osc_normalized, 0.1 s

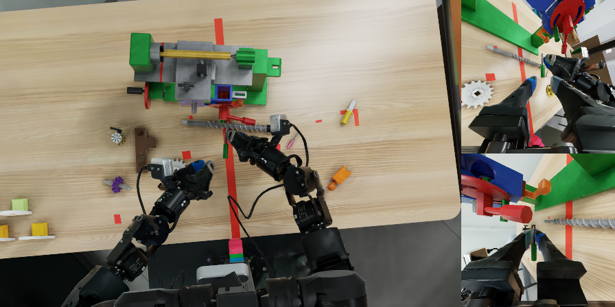R 331 -13 109, 61 70 -38, 3 -50 -87, 4. L 268 47 133, 66 -62 -43, -18 -68 71, 26. Camera 175 0 1470, 8 -1 -100, -9 -100 0

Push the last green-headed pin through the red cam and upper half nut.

[0.000, 0.000, 0.000, 0.020, 0.013, -0.009, 1.00, -0.002, -0.018, -0.010, -0.006, 0.019, -0.010, 0.43]
